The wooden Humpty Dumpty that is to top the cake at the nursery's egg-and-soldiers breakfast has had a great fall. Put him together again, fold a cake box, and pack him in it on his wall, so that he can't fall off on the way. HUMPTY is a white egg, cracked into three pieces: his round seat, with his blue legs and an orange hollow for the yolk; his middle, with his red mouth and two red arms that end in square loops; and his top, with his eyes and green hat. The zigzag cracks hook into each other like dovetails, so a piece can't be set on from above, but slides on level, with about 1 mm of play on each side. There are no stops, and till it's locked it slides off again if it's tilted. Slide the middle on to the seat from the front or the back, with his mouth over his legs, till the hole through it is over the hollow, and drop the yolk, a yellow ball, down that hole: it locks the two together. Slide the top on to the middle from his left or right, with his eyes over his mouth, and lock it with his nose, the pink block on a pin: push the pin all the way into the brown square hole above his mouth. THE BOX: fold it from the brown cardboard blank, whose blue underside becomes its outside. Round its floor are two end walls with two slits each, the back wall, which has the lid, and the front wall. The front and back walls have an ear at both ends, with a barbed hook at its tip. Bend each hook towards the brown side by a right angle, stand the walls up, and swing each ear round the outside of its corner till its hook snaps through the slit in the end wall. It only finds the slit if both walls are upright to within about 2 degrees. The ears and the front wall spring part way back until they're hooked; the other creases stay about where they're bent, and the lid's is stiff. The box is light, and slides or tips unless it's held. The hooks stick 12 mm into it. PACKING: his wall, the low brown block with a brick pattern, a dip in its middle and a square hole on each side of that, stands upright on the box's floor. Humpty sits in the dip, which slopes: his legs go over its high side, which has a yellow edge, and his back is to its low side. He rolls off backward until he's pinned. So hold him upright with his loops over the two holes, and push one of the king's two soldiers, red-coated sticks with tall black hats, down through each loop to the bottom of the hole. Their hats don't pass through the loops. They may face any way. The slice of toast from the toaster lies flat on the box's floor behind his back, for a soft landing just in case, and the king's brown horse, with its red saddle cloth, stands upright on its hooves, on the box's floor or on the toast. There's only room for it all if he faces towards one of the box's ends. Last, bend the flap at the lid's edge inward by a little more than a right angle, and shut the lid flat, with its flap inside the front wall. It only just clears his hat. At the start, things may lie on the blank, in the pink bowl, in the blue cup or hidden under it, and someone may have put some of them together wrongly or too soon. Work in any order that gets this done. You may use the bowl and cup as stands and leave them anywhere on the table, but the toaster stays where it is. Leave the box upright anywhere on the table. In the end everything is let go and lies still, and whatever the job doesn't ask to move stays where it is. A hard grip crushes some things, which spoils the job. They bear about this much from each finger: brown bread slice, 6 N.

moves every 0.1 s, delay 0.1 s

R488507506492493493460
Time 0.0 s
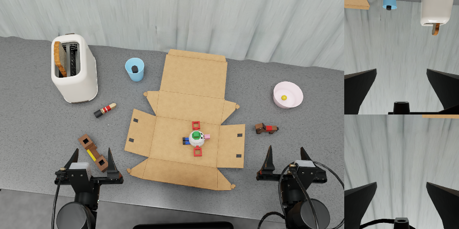C567 R578674296507508599400499507084 L449674296499508600400503498084

R476514512485486486460
R469515514482481482470
R468512515483480481489
R468513515483480481500
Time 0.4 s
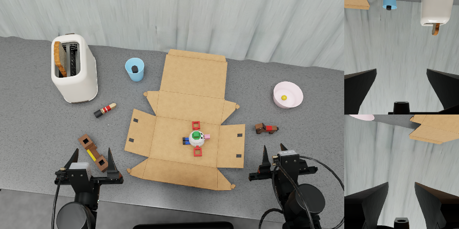C567 R568681300492532594403517485042 L449674296499508600400503498084

R468514515483480481500
R468516514483480481500
R469518513482479481500
R470519513481480481500
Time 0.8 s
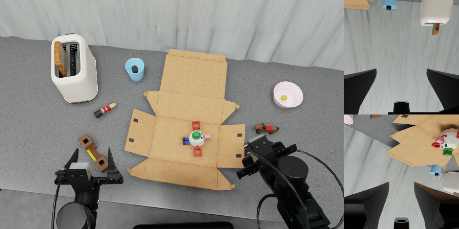C567 R556688305480556580416533456042 L449674296499508600400503498084

R470519512481480481500
R470519511480480480500
R472520511480481480500
R472520510480481481500
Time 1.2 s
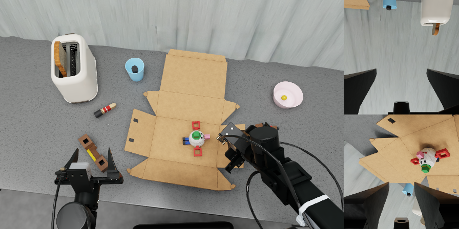C567 R545694310478576561436536432042 L449674296499508600400503498084

R472521509479480481500
R473521508479480481500
R473521508479480481500
R474521507478480480500
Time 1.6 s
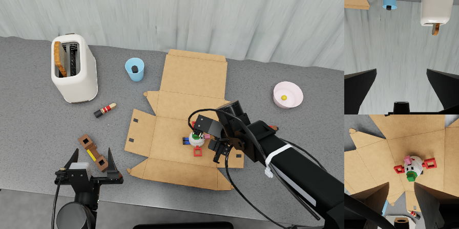C567 R534701315487593535464529411042 L449674296499508600400503498084

R475521505478480480500
R479519502480482482500
R483517500482485484500
R489512498486489488500
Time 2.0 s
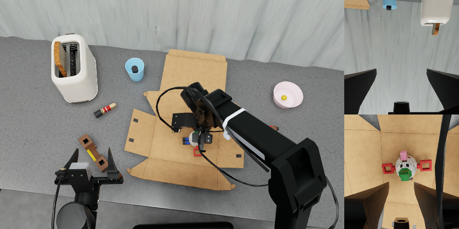C567 R522708321506599510492511401042 L449674296499508600400503498084

R493510496488491491500
R498506495492495494500
R500505494495497497500
R501503495497498498500
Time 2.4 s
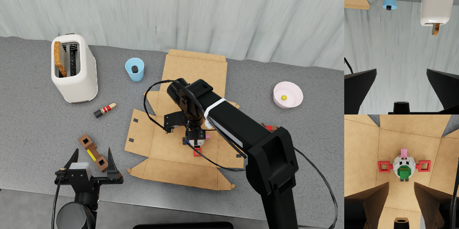C567 R521710321513599503499504400042 L449674296499508600400503498084

R500504496497499499500
R500504496497499499500
R500504495497499499500
R500503496
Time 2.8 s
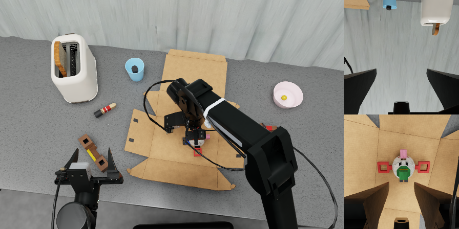C567 R521710320514599502500502400042 L449674296499508600400503498084

R499502497
R499501498
hold
hold
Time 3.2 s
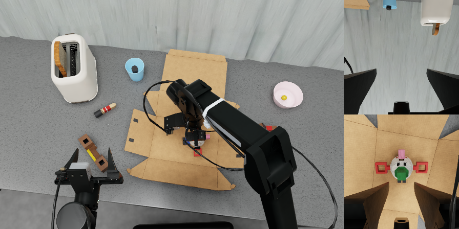C567 R521711319514599501501501400042 L449674296499508600400503498084

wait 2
R501510500
R503518501
R503521501
R503518502
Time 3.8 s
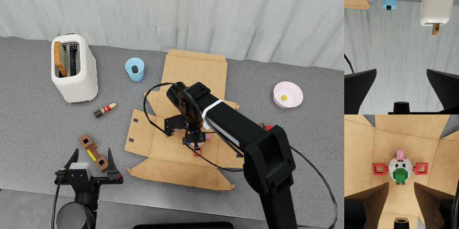C567 R521716319514599500501500400042 L449674296499508600400503498084

R502513502
R502508501
R502507501
R502508501
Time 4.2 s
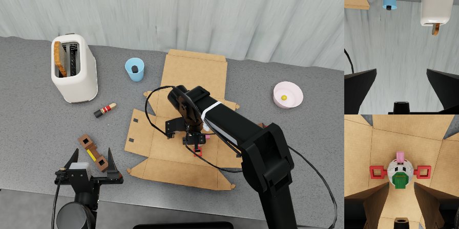C567 R522719319514599501501501400042 L449674296499508600400503498084

R502509501
R503509501
R503509501
R502507501
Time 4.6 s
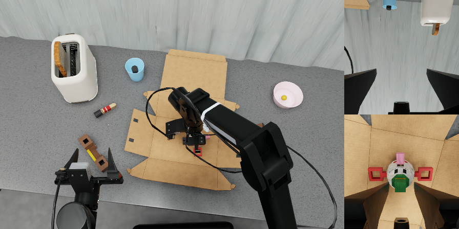C567 R522722319514599501501501400042 L449674296499508600400503498084

R501505501500500500460
R501502501500500500460
R501502500500500500474
R501502498499500500484
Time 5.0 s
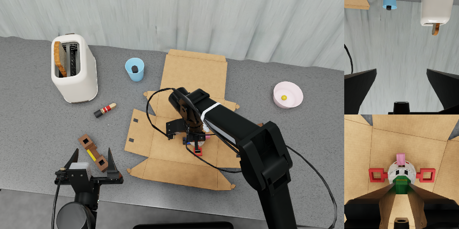C567 R522723320514599502501502400018 L449674296499508600400503498084

R501502498499500500484
R501502499500500500484
R501502499
R501502499
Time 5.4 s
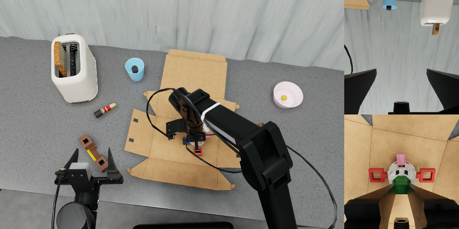C567 R522723320514599502501502400018 L449674296499508600400503498084

hold
hold
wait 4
R502481500 L517489509500509501462
R503462500499499501490 L535479519499519501462
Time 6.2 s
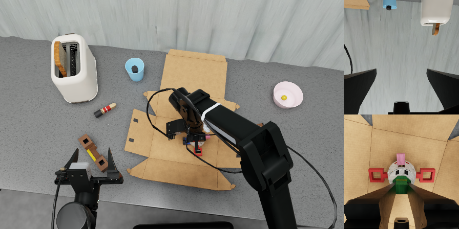C567 R522722320514599501501501400018 L450674296500509600400503500078

R512449505500494503490 L546470525502525501475
R519445512501490505490 L547470527504525501494
R525449514501487505490 L548478529503525501500
R525451513500485505490 L549483530503525501500
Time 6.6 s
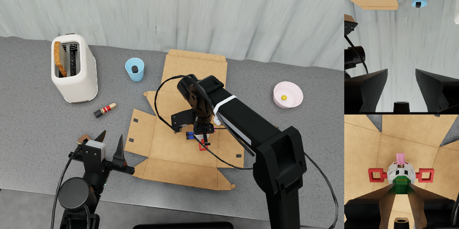C567 R528705323508600500510500401018 L468667307532512594405504532046

R524451512500484506490 L550492529504524501500
R524450511501484507490 L549498528504524501500
R516467506501489504490 L548507525504523501500
R506484501500494501490 L548512522504523500500
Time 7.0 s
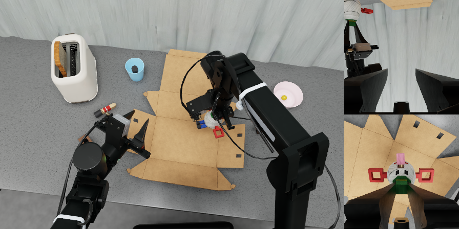C567 R536690327501600501525500403018 L485668317556513582417503556046

R499495499 L546521517504523500500
R498496500 L544526514504522500500
R499494501 L541532508503521499500
R499494501 L539536504503520499500
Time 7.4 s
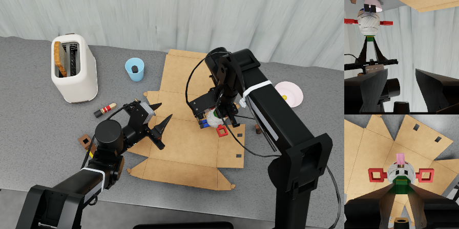C567 R537689327501600499529499404018 L504680325579511560439503579046

R499495500 L535541497503520499500
R500496500 L532543493503519499500
R500497501 L526539491503516499500
L521534490503514499500
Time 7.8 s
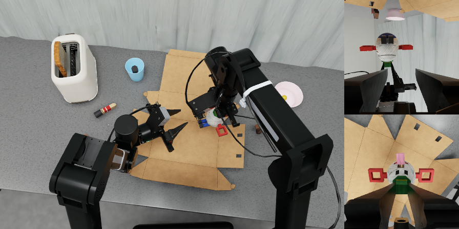C567 R536688327500600500529500404018 L514694324590510542457503590046

L515525492502510500500
L511520493501508500500
L506512495501504500500
L502507496
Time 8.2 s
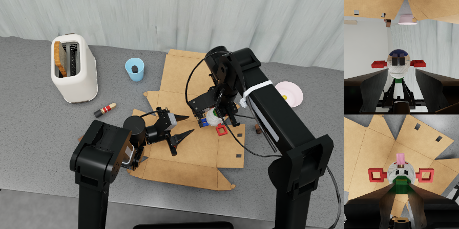C567 R536688327500600500529500404018 L520703321595508531469501595046

L501503498
L501505498
L501505498
L501505498
L500504499
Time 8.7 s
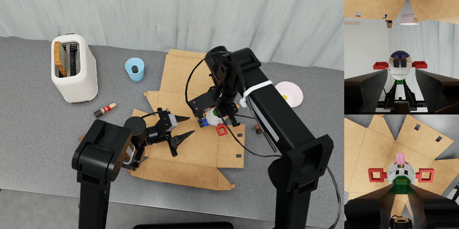C567 R536688327500600500529500404018 L520703321595508531469500595046

L500502499
hold
hold
L508501501499500501500
L514501503498501501500
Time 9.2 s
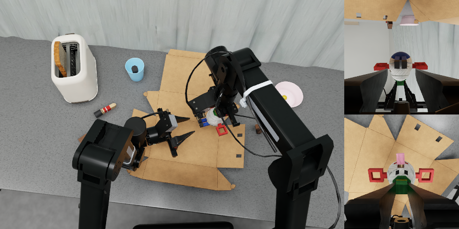C567 R536688327500600500529500404018 L521704321595508530470501595046

L515502504
L511502504498499501500
L509502504498499501500
L506501503
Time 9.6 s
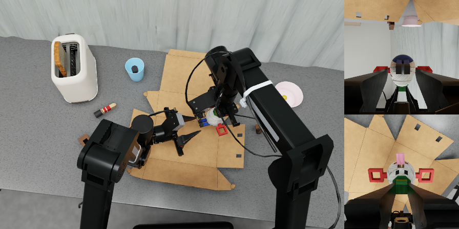C567 R536688327500600500529500404018 L526704322595509529471501596046

L505501503
L506501503
L507501504
L507501504
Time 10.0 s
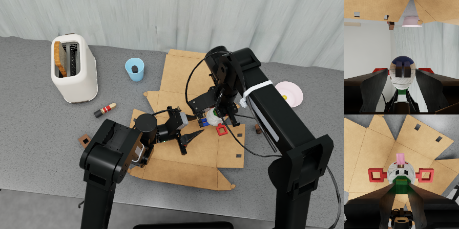C567 R536688327500600500529500404018 L529704322595510529471501596046

L504501503498499501460
L501501502498499501460
L500500502499499500469
L500499501500499500476
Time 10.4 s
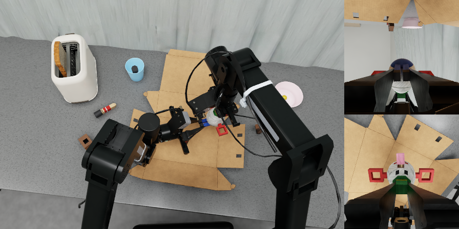C567 R536688327501600500529500404018 L530705323595511529471502596025

L500499501500499500476
L500499501500499500476
hold
hold
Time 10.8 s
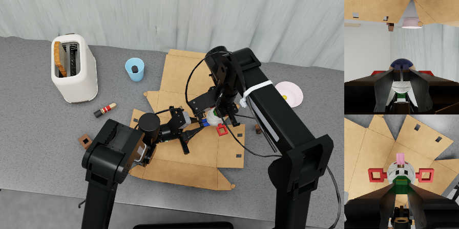C567 R536688327501600501529500404018 L530705323595511529470502595025

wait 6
L496499499
L491498498
L484498496
R503500500 L480499495
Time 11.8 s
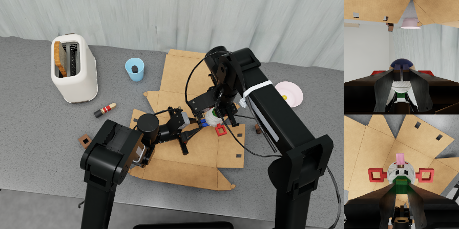C567 R535688327499600500529500404018 L527705322595512530469503595025

R503500500 L478499495
R503500500 L478499494
R502500500 L478498494
L478498494
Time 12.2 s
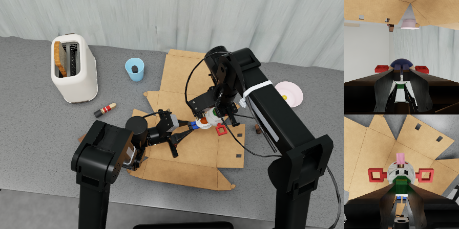C567 R536688327501600501529501404018 L520705320595511530469504595025

L476499493503502499490
R499500499 L475499491504503499490
R498500499501520501490 L474499490505503499490
R498500499501540500490 L474500489506503500490
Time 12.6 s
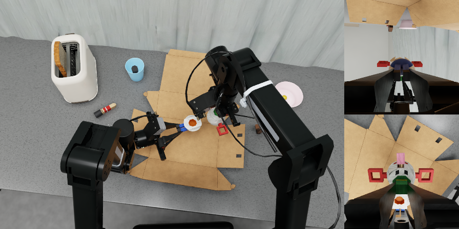C567 R537688327501600501522500403018 L508705318594510531468502595025

R497500500501552499490 L484499492505503500490
R497500501501555499490 L495498495503503500490
R498500501501556499490 L501498497502503499490
R499501501501556499490 L501499497
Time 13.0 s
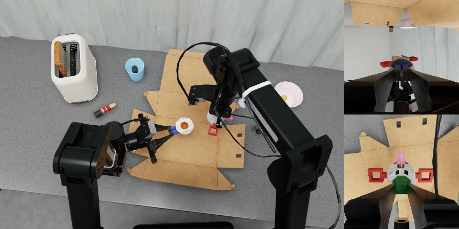C567 R536688327503600500458502409018 L504705316595509530470498595025

R500501502501556499490 L501499497
R499500502500556499490 L501500497
R500500502500556499490 L500501498
R500500502500556500490
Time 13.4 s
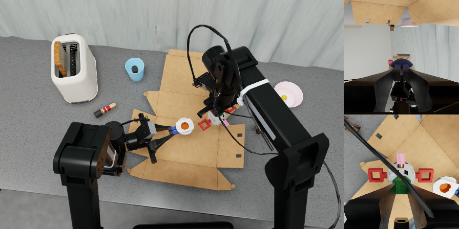C567 R536688328505600498410503457018 L505705316595509529471498596025

R500501502501557500490
R500501502501557500490
R500500502500556500490
R501500502500556500490
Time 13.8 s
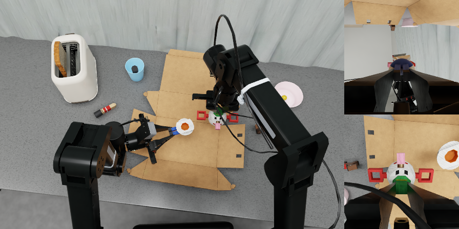C567 R537688328503600496402503517018 L505705316595509529471498596025

R501501502500556499490 L506500502
R501501502500557499490 L512500504
R501501502500557499490 L516500504
R501500502501557499490 L516500505
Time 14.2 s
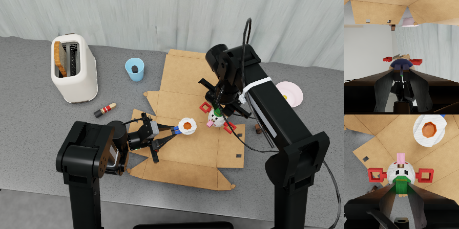C567 R538688328499600494443505582018 L508704316596508528472497596025

R501499503501536499490 L513500505
R501500503501516499490 L511501505
R502501502501505499490 L508502503
R502500502 L506502502
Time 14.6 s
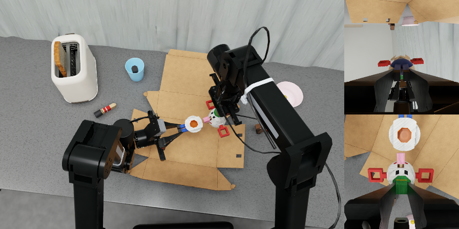C567 R538688328498600494470505595018 L513704318596508528472496596025

R502500502 L504501502
R502500502 L502501502
R502500502
R502500502
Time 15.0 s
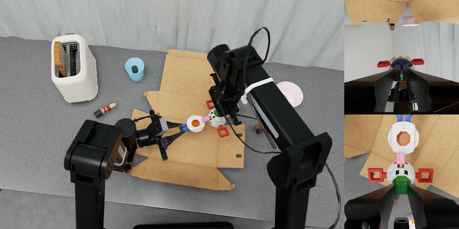C567 R538688328498600494471505596018 L513704318596508528472497596025

hold
hold
hold
hold
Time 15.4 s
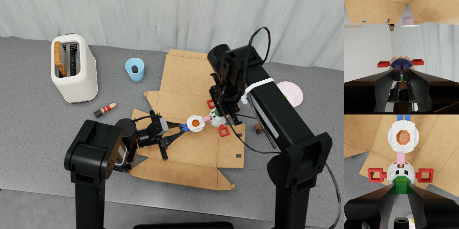C567 R538688328499600495471504596018 L513705319595509529471497596025

hold
L505501498497499501490
L511501497494499502490
L509500497495499501490
L503499500
L499498501
